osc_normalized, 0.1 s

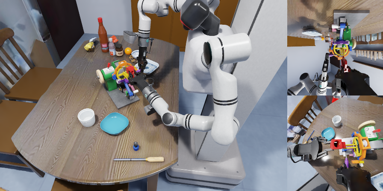R 296 -75 195, 6 25 -97, 57 -80 -17, 13. L 323 20 238, 64 -76 7, 77 64 1, 22. Camera 158 725 807, 11 -70 -71, -99 -15 -1

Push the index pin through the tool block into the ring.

[0.014, -0.002, -0.022, -0.030, -0.022, 0.016, 1.00, 0.000, 0.000, 0.000, 0.000, 0.000, 0.000, 1.00]
